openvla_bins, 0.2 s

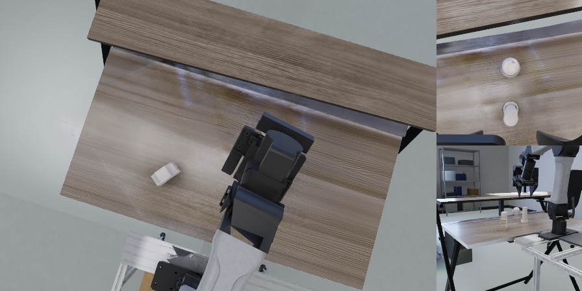R 77 49 681, 21 -34 92, 89 46 -3, 74. Camera 848, 0 -9 -100

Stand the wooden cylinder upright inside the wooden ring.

done
